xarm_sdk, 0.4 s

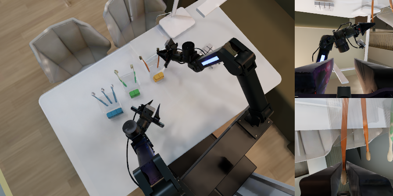R 578 -182 152, 84 42 -35, -36 91 20, 7. L 363 51 257, 29 -93 -22, 95 30 -3, 35. Camera 285 172 1032, 16 -14 -98, -67 -74 0
right.set_servo_cartesian([578.3, -181.6, 152.4, 149.6, 66.3, 173.7])
right.set_gripper_position(67)
left.set_servo_cartesian([362.9, 51.0, 256.8, -172.5, 77.3, 114.9])
left.set_gripper_position(352)

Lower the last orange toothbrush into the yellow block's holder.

right.set_servo_cartesian([580.9, -184.0, 144.9, 150.4, 67.2, 173.7])
right.set_gripper_position(0)
left.set_servo_cartesian([362.2, 50.2, 258.7, -173.7, 77.7, 113.3])
left.set_gripper_position(358)
